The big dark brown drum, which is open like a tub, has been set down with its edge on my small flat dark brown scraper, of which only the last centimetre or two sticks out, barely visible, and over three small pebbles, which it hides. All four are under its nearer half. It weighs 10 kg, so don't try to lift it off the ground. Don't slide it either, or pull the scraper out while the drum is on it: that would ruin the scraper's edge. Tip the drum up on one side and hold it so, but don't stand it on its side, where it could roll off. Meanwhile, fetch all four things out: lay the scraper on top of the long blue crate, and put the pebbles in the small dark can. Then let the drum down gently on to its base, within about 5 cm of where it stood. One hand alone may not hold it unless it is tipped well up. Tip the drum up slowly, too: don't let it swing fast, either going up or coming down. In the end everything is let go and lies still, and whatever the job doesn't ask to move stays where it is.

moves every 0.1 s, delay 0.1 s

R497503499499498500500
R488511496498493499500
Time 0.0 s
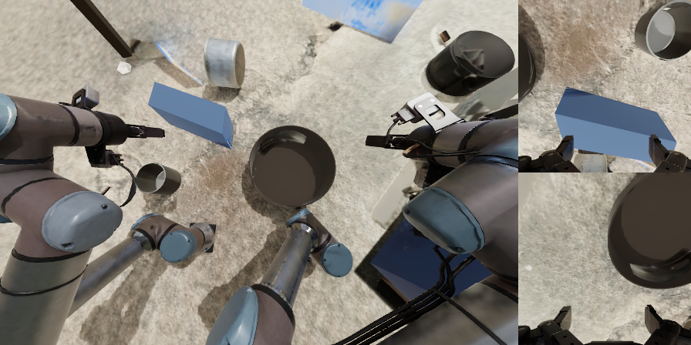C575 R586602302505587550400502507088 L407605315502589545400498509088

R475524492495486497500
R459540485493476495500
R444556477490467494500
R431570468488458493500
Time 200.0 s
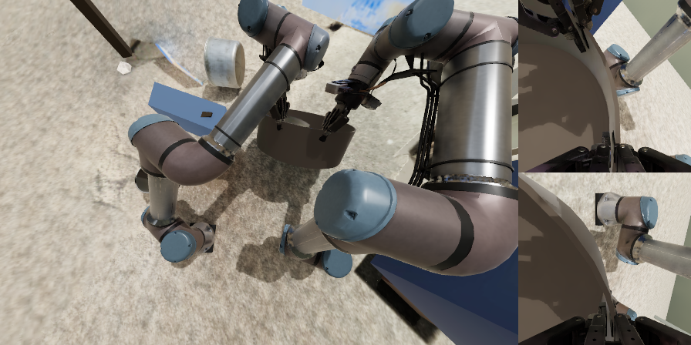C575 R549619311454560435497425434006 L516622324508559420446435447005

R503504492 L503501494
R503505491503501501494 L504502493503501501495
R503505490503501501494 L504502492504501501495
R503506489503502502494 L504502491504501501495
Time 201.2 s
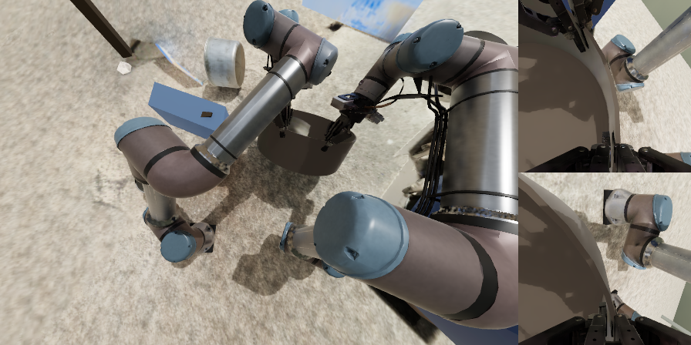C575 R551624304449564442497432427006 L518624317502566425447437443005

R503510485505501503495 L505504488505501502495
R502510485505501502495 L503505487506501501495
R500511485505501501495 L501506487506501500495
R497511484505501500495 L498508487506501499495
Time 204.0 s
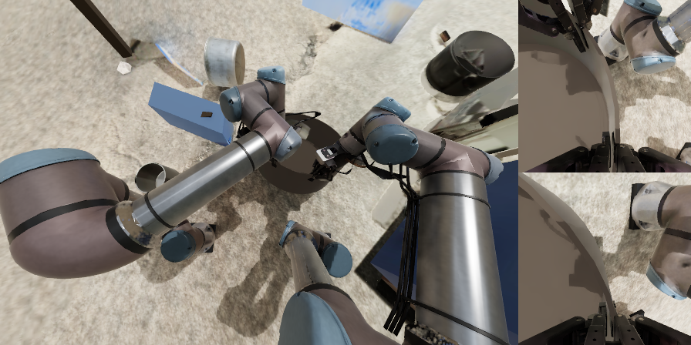C575 R544645282454581463492455411006 L511644296508584447441460429005

R497510492503500499494 L497507494504500498495
R497510493503501499494 L498506495503500498495
R497509493 L498506495503500498495
R497508494502501499494 L498505496503500498495
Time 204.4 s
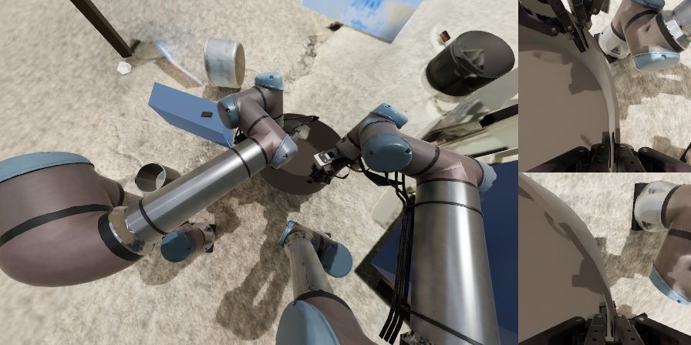C575 R543647280455583465491458410006 L510646294509586449441463428005

R498508494502500499494 L498504496503500499495
R498507495 L498504496
R498506495502500499494 L499503497502500499495
R498506496 L499503497
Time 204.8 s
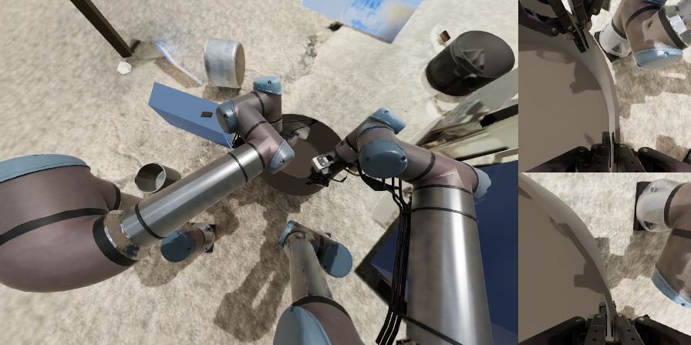C575 R542649279456583467491459409006 L510648293509587451441465428005

R499505496 L499502497502500499495
R499505497 L499502498
R499504497501500499494 L500501498
R499504497 L499501499502500499495
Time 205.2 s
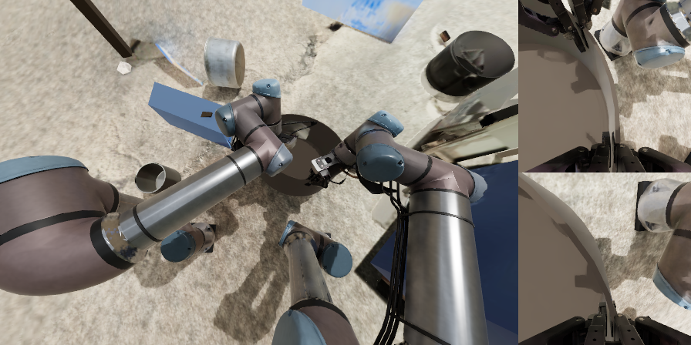C575 R542650278456584468491460409006 L509649292509587452441466427005

R499504497 L500501499
R499504497502500499494 L500501499
R499504497 L500501499502500498495
R499504497 L500501499
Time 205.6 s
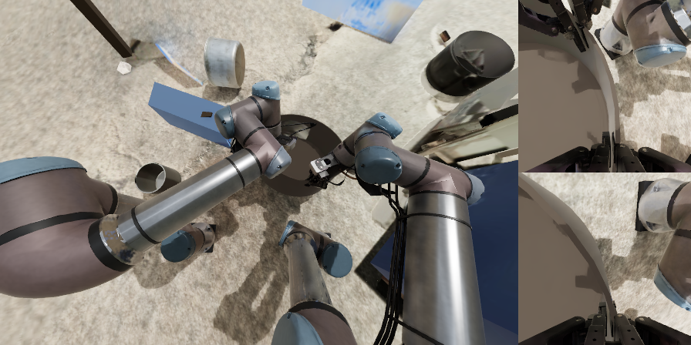C575 R542651278457584469490461408006 L509650292510587452441467427005

R499504497 L500501499
R499504497 L500500499
R499504497 L500500499
R499504497501500500494 L500501499
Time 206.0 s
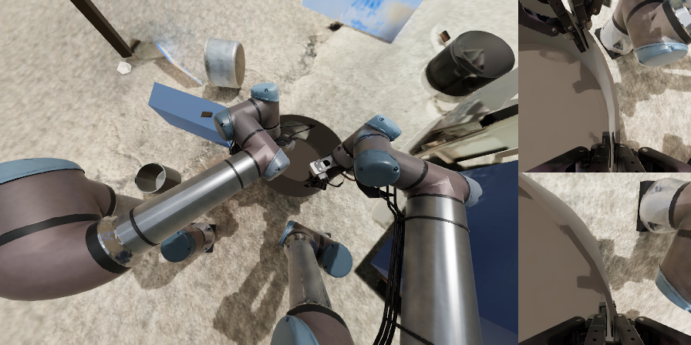C575 R541652277457585469490462408006 L509651291510588453440468427005

R500503497 L500500499502500499495
R500503498
R500502499
hold
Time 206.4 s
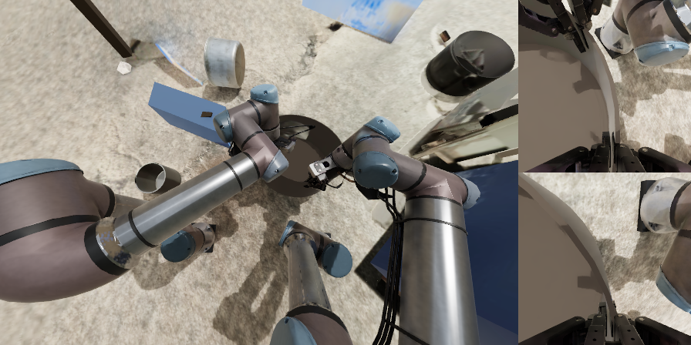C575 R541652277457585470490463408006 L509652291511588454440469426005

L500498501
L500498501
L500498501
L500498501
L500498501
R500501499 L501498500
R500502499
R499503498501501499494 L500499499
R499504497 L500500499
R499505496502501499494 L500501498502500498496
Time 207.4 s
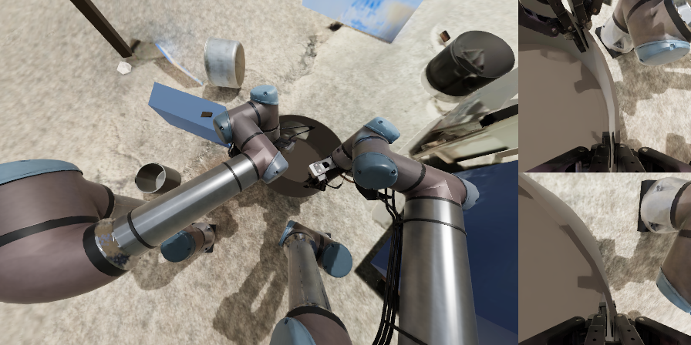C575 R541653277457585470490463408006 L509652291510588454440469426005

R499506496 L500502497502500498495
R498507495502500499494 L500503497503500498495
R498508495 L500504496503500498495
R498507495502500499494 L500503497503500498495
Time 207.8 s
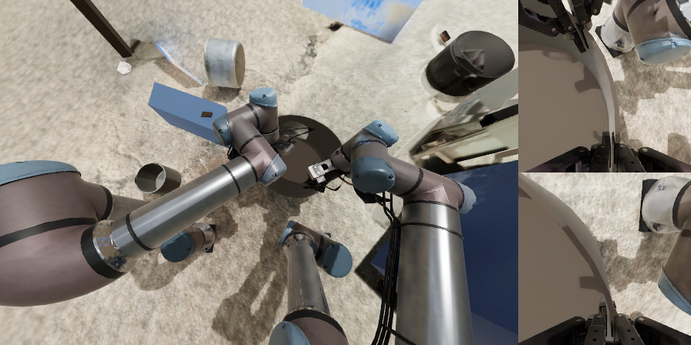C575 R541654276458586472490465407006 L508653290511589455440470426005

R499507495 L500503497
R499506496 L500502497
R499506496502500500494 L501502497
R499505497 L501501498502500499496
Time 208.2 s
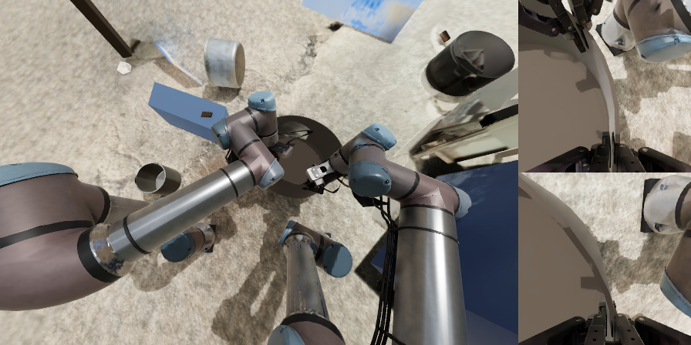C575 R541655275458587473489466407006 L508655289512589457440472425005

R499505497 L501501498
R499504497502500500494 L501500498
R499504497 L500500499
R499504497 L500500499502500499495
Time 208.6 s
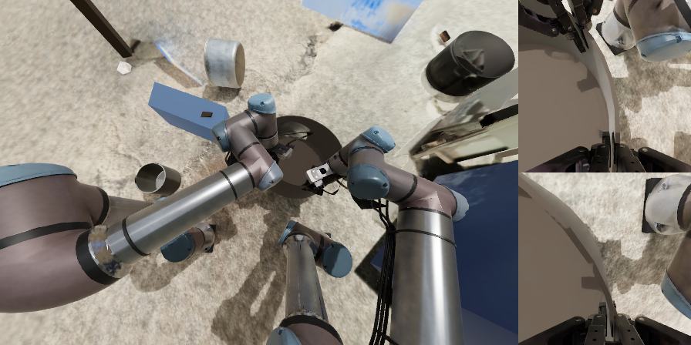C575 R540657274458587474489467406006 L508656288512590458440473425005

R499504497 L500500499
R499504497 L500500499
R499504497501500499494 L500500499
R499504497 L500501498502500499496
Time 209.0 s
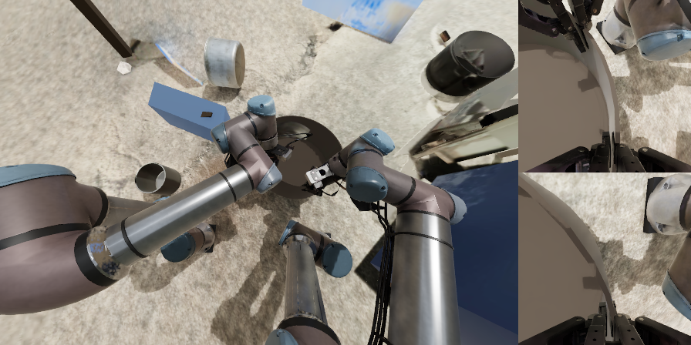C575 R540657274458587475489468406006 L508656288512590458439473425005

R499504497
R499504497 L501501498
R499503497
R499504497501500500494 L501500499
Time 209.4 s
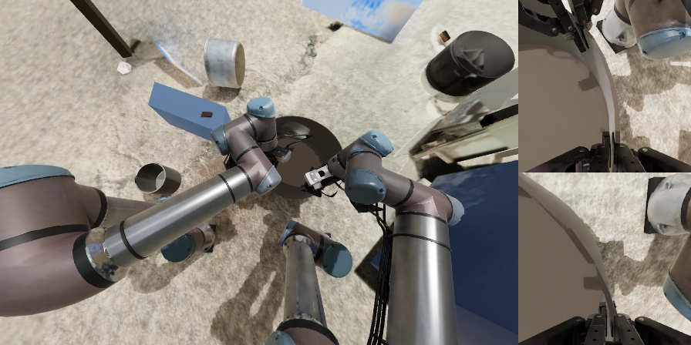C575 R540658274459588476489469406006 L507657288512591459439474425005

R499504497 L501500499501500498496
R499504497
R499503498
R499502498 L501498500
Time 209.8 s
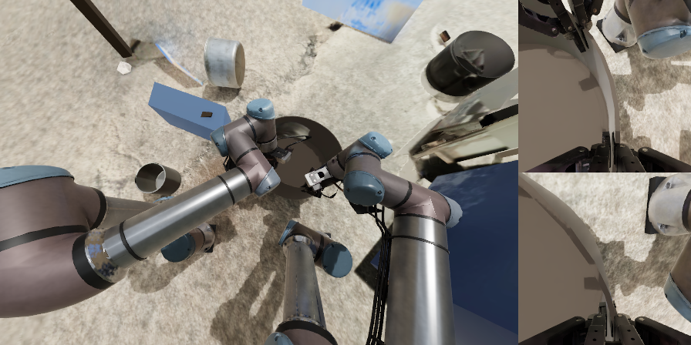C575 R540659273459588476489469405006 L507658287512591460439475425005

L501498500
L501497500
L501497500
L501497500
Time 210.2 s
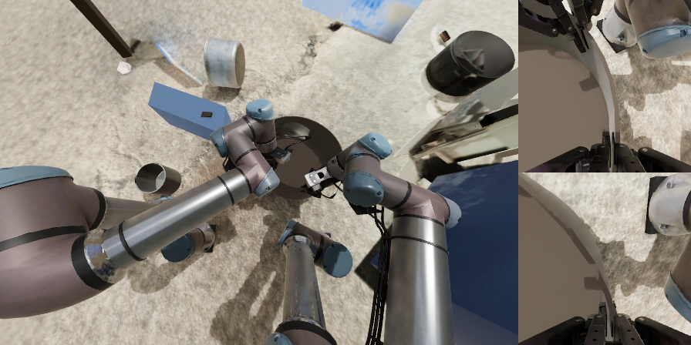C575 R540659273459588476489470405006 L507658287513591460439476425005

L501497500
L501497500
L501497500
R500502499501500500494 L501498500
R499503498 L501499499501500499496
R499504498501500499494 L501501499
R499505497502500499494 L500502498502500499496
R499506497 L500503498503500499496
R499507496 L500504497503500499496
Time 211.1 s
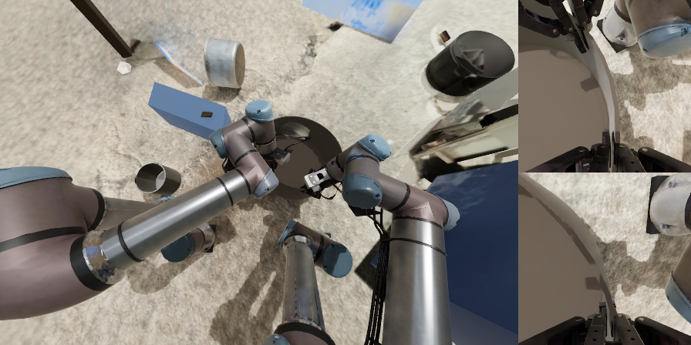C575 R540660273459589478489471405006 L507659287513591461439477424005

R499507496502500499495 L500504497503500498496
R499506497 L500503498
R499506497 L500503498
R499505497501500499495 L500502498
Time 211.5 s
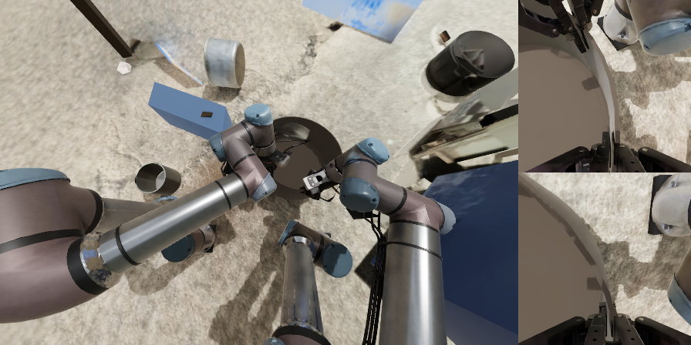C575 R539661272460589479489472404006 L507660286514592463439478424005

R499505497 L501502498
R499504498 L501501499
R499504498501500499495 L501501499502500499496
R499504498 L501501499
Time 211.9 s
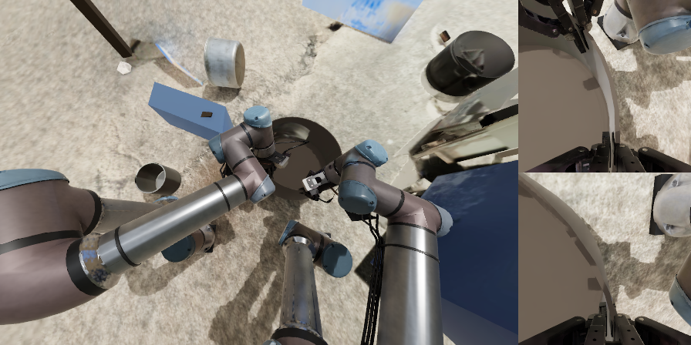C575 R539662271461590480489473404006 L507661286514592463439479424005

R499504498 L501501499
R499504498 L501501499
R499504498501500500495 L501501499
R499504498 L501501499502500499496
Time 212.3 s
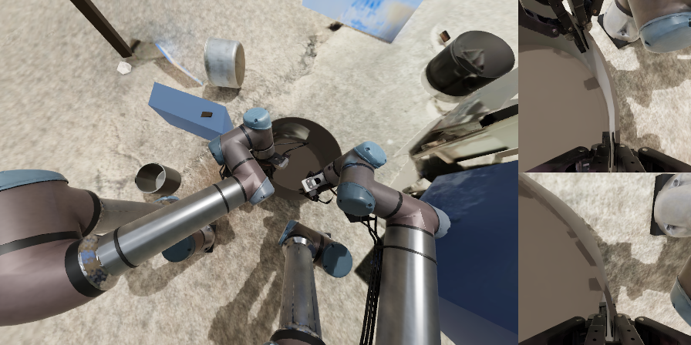C575 R539663271461590480489474404006 L506662285514592464439480424005

R499504498501500500495 L501501499
R499504498 L501501499
R499505498501501499495 L501501499
R499505498 L501501499501500498496
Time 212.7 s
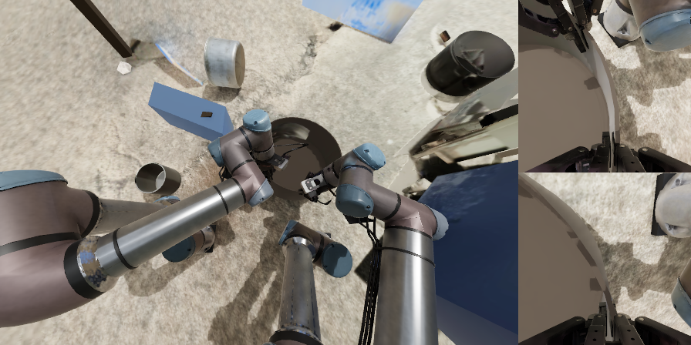C575 R539664271461590481489475404006 L506663285514593465438481424005

R500504498
R500503499
R500502499 L502499500
L502498500
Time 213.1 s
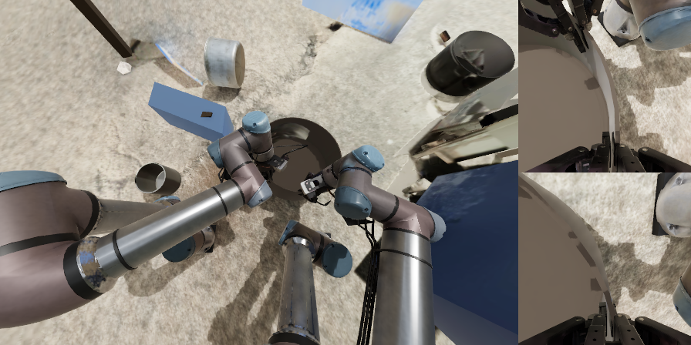C575 R538665270461591482488476404006 L506663284515593466438482423005

L502498500
L502498500
L502497500
L502497501
L502497501
L502498500
R500501499501500500494 L502499500
R500502499 L501500500501500499496
R500503498 L501501499
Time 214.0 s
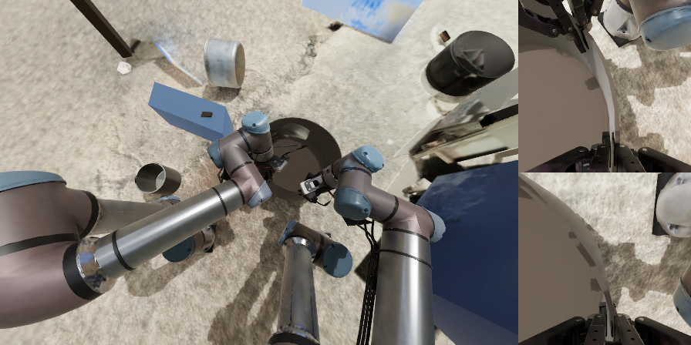C575 R538665270462591483488476404006 L506664284515593466438482423005

R499504498502500499495 L501503499502500499496
R499505498 L500504499
R499504498 L500503499
R499505498 L500503499502500499496
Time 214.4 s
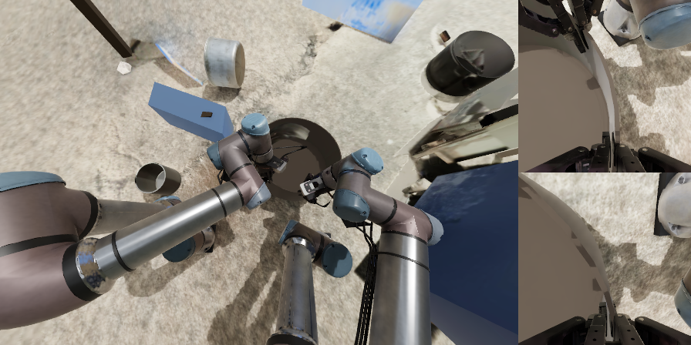C575 R538666270462591484488478403006 L506664284516593467438483423005

R499505498 L500503499
R499504498501500499495 L500503499
R499504498 L500503499502500499496
R499504498 L500503499
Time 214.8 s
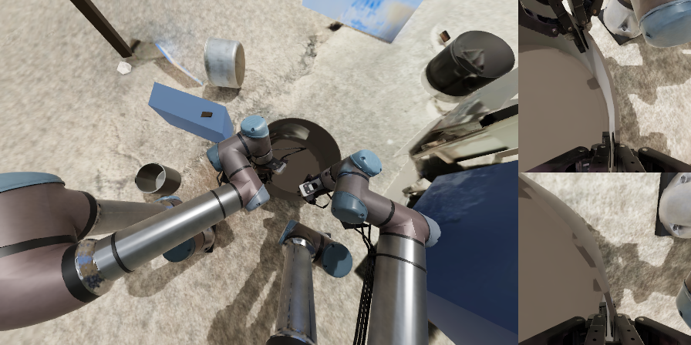C575 R538667269462591485488479403006 L505666283516593468438484423005

R499504498 L500503500
R499503499501500499495 L501502500
R499503499 L501502500502500499496
R499503499 L501502500
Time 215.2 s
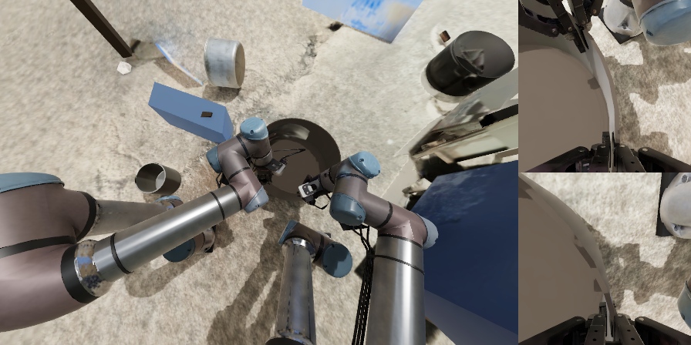C575 R538668269463592485487479403006 L505666283516593468438485423005

R499503499 L501502500
R499503499501500500495 L501502500
R499503499 L501502500501500498496
R499503499501500499495 L501502500
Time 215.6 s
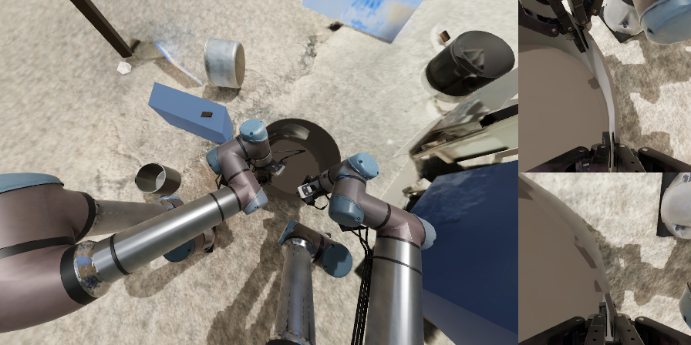C575 R538668269463592486487480403006 L505667283517594469438486423005

R499503499 L501502500
R499503499 L501502500502500498496
R499503499501500499495 L501502500
R499503499 L501502500
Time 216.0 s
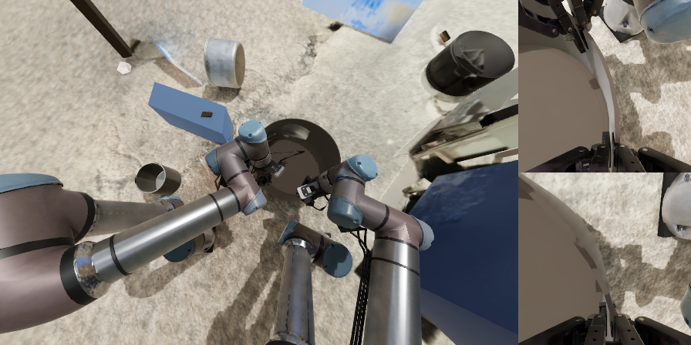C575 R537669268464592486487481403006 L505668282518594470438487423005

R500502499
hold
hold
hold
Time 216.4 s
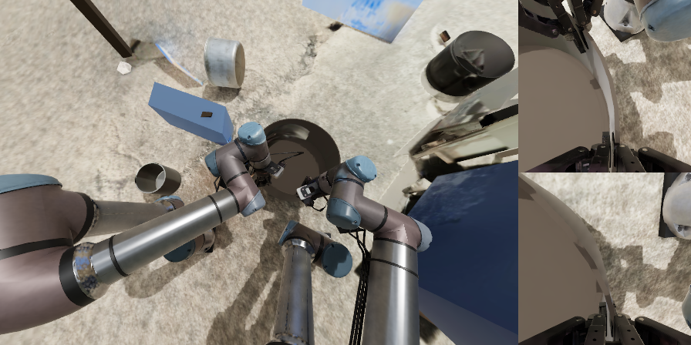C575 R537670268464593487487481403006 L505669282518594471438488423005

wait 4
R500501500
R500501500501500500495 L501500501
R499502499 L501501500
R499503499 L500502500501500499496
R499504499502500499495 L500503499502500499496
R499505499 L500504499
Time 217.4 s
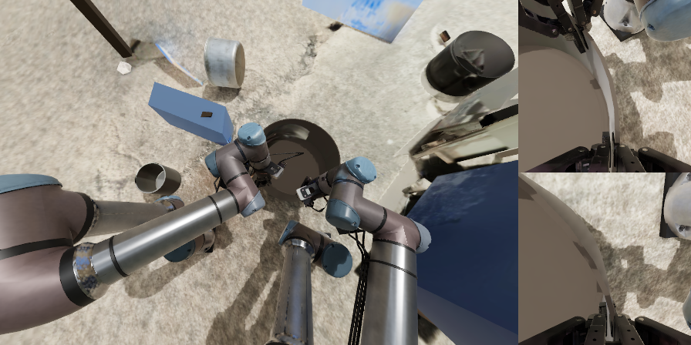C575 R537670268465593488487482402006 L505669282518594471438488423005

R499506498 L500505499503500499496
R499506498502500499495 L500505499
R499505499 L500504499
R499505499 L500504499502500498496
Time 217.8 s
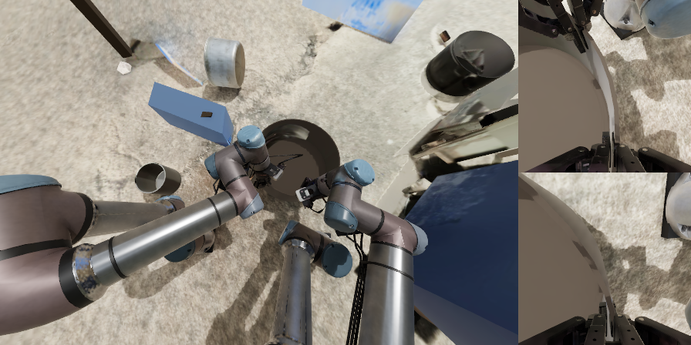C575 R537672267465593489487484402006 L504671281518594473437490423005

R499504499 L500503499
R499504499502500499495 L500503499
R499503500 L500502500
R499503500 L500502500
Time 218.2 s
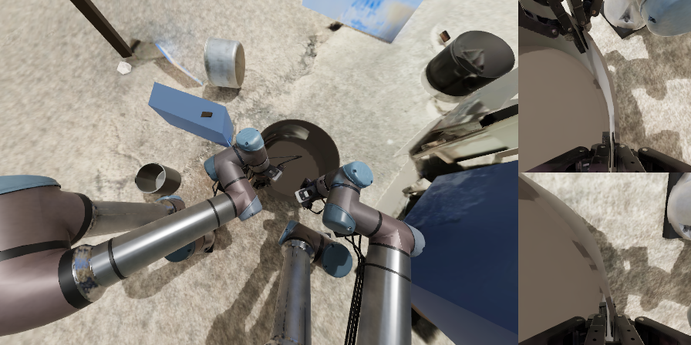C575 R537673267466593490487485402006 L504672281519594474437491423005

R499503500 L500502500501499499496
R499503500 L501502500
R500503500 L501502499
R500503499 L501502499502500499496
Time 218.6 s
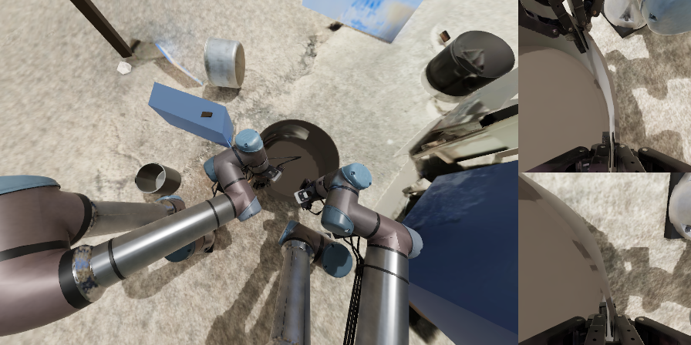C575 R537673267466594491487486402006 L504672281520594474438492422005

R500503499501500499495 L501502499
R500503500 L501502499
R500503500 L501502499
R499503500502500499495 L501502499
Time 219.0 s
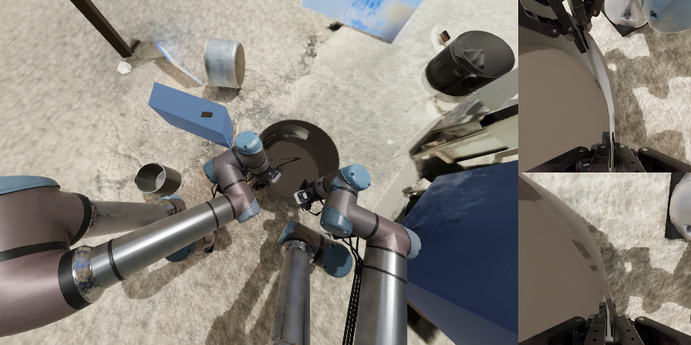C575 R536674267466594491487486402006 L504673281520595475437493422005

R499503500 L500502499501500499496
R500502500
hold
hold
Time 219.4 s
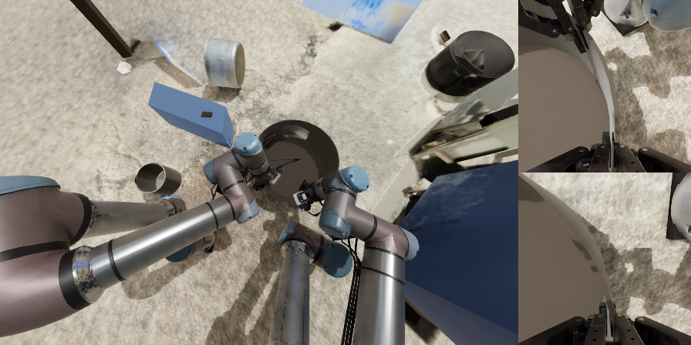C575 R536675266467594492487487402006 L504674280521595476437494422005

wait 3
R500501500 L501500500
R499502500 L501501500
R499503500 L500502500501500499496
R499504500501500499495 L500503500
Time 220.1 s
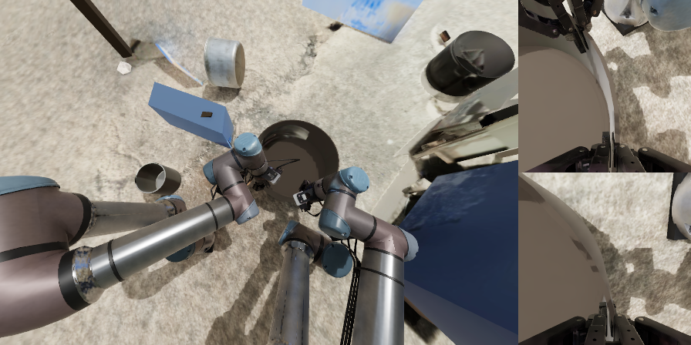C575 R536675266467594493487488402006 L504674280521595476437494422005

R499504499 L500504499502500499496
R499504499 L500504499
R499504499502500499495 L500505499502500498496
R499504499 L500505499
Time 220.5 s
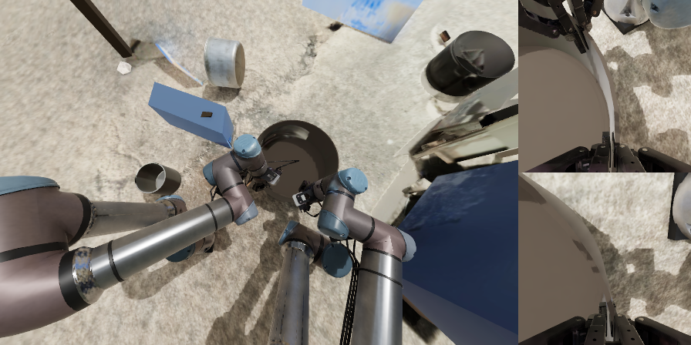C575 R536676266468594493487489402006 L503675280521595477437495422005

R499504499 L500504499
R499504499502500499495 L500504499502500499496
R499503500 L500504500
R499503500 L500504500
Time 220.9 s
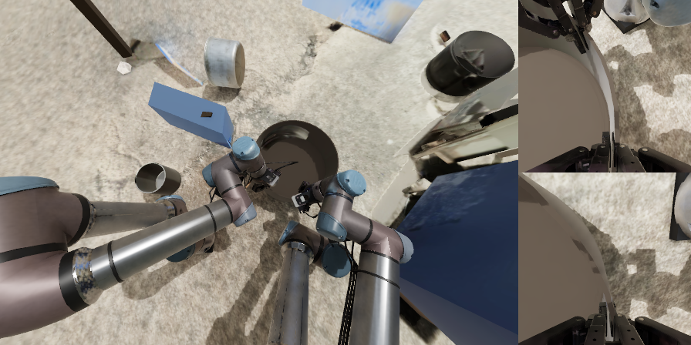C575 R536677266468595495487490401006 L503676280523595478437497422005

R499503500 L500503500
R499503500 L500503500501500499496
R499502500501500499495 L500502500
R499502500 L500502500
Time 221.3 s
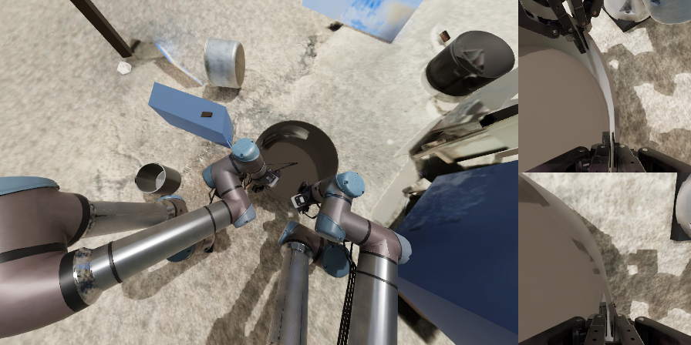C575 R536678265469595495487491401006 L503677279523595479437498422005

L501502500502499499496
R499502500
L501502500
R499502500501500500495 L501502500
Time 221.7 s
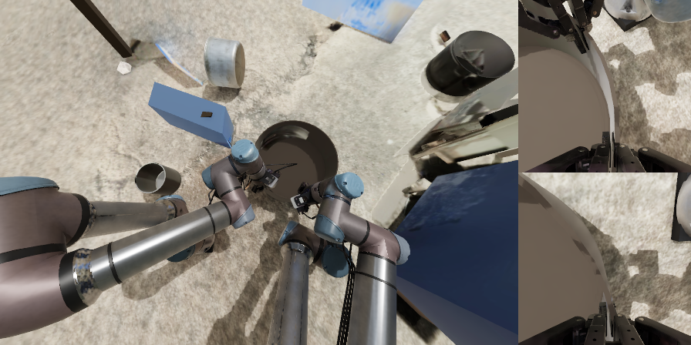C575 R536679265469595496487491401006 L503678279523595480437499422005

L501502500
R499502500 L501502500
R499502500502500500495 L501502500
R500500500500500500495 L500500500
